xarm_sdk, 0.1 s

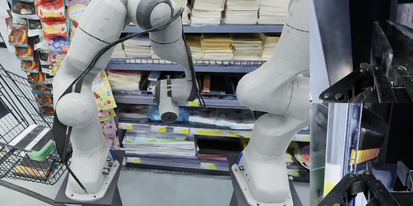R 417 -383 110, 86 15 -48, 47 8 88, 44. L 515 40 96, 100 5 -5, -5 3 -100, 14. Camera -525 -3 700, 80 9 -59, 8 -100 -5
right.set_servo_cartesian([416.7, -383.4, 109.6, 118.5, -0.3, 99.9])
right.set_gripper_position(428)
left.set_servo_cartesian([515.2, 40.3, 96.0, -92.7, 1.7, -87.2])
left.set_gripper_position(137)

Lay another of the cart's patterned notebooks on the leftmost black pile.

right.set_servo_cartesian([416.6, -383.3, 109.6, 118.5, -0.3, 99.9])
right.set_gripper_position(431)
left.set_servo_cartesian([527.7, 37.4, 86.8, -93.1, 0.1, -87.4])
left.set_gripper_position(4)
